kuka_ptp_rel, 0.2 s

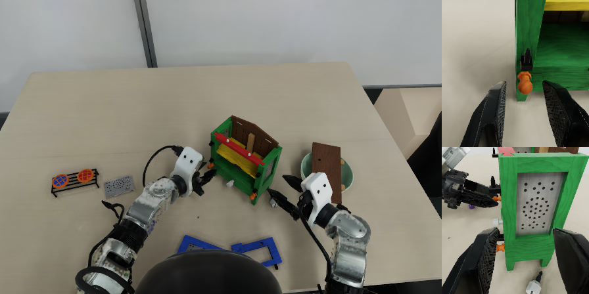R joints -24 -14 -25 -12 -1 35 64, 351 -145 123, 73 65 -19, 66 -75 0, 46. L joints -56 23 -31 38 -34 17 -18, 443 10 62, 70 -62 -35, -66 -75 2, 31. Camera 19 2 671, 63 -3 -78, -2 -100 2

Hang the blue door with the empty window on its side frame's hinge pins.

R: GRIP(48.2)
L: PTP_REL {A1 0.01, A2 0.10, A3 -0.14, A4 -0.12, A5 0.18, A6 -0.12, A7 -0.16}
L: GRIP(32.5)
